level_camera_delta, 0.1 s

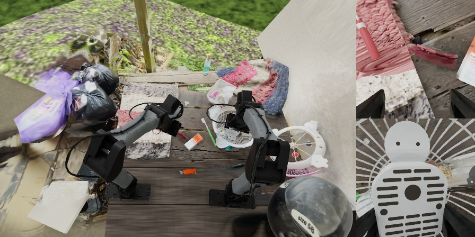R 294 857 457, 6 98 20, 96 0 -27, 64. L -21 850 446, 17 95 26, 90 -4 -43, 69. Camera 957, 2 86 51, 100 -2 0

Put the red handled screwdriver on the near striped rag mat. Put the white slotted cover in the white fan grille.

R500505498499501501494 L569523488517528491491
